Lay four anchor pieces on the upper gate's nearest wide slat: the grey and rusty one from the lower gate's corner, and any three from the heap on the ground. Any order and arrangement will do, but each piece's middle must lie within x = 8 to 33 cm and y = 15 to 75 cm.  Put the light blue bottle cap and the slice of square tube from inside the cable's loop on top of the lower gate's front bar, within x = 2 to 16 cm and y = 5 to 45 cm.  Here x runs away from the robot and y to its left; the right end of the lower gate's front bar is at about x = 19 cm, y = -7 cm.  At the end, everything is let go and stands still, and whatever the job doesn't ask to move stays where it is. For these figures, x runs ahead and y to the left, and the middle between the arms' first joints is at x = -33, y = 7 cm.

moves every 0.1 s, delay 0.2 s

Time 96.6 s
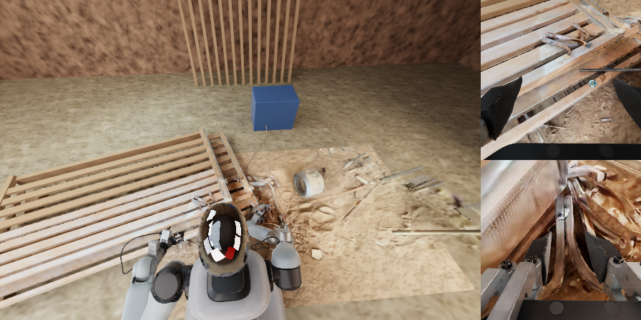C551 R546890406542567562582501443035e558772317 L400787343518558579597502477092e403732194

R502503505
R501501503501500500464
R499499502501500500464
R500499501500500500475
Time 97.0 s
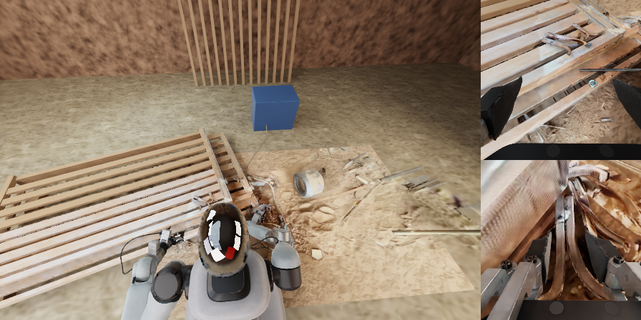C551 R546891408542566562582501443025e557772317 L400787343518558579597502477092e403732194

R500499501500500500476
R500499501500500500476
R500500501500500500476
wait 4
R504494495
R507489488
R508485484
R502484483
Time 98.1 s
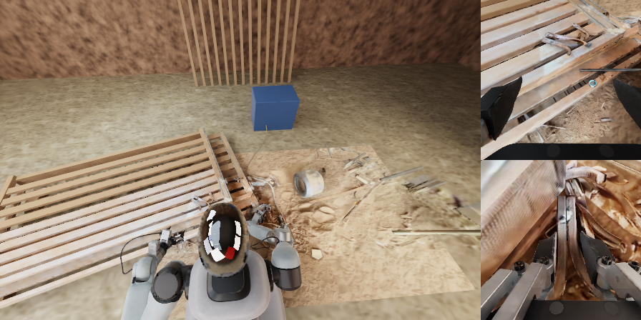C551 R549889405543566562582500443025e561771316 L400787343518558579597502477092e403732194

R498469483
R496455482501498501490
R481449487501492502490
R468449491501487502490
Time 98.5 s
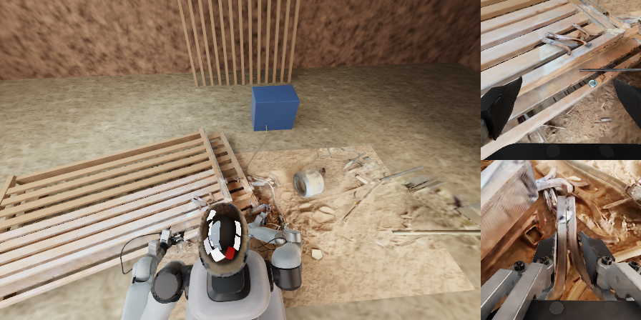C551 R552878397543566562582499443025e575766314 L400787343518558579597502477092e403732194

R458452499501484502490e524483501
R457456505500484502490e517485505
R456459513500484502490
R456460519501484501490
